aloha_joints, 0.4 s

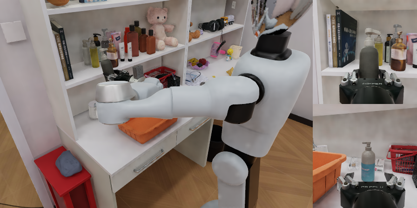R joints -34 28 -47 81 67 30 8, 603 -342 85, 95 25 -18, 25 -97 0, 84. L joints -23 -44 82 -110 -85 -19 -64, 683 129 386, 100 -5 -2, -5 -100 0, 53. Camera -159 778 835, 54 -66 -53, -78 -63 0
[-0.397, -0.763, 1.426, -1.912, -1.480, -0.324, -1.110, 0.52, -0.598, 0.490, -0.812, 1.420, 1.168, 0.525, 0.148, 0.82]

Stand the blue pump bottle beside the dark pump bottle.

[-0.317, -0.780, 1.361, -1.693, -1.278, -0.470, -0.973, 0.29, -0.598, 0.490, -0.812, 1.420, 1.168, 0.525, 0.148, 0.83]
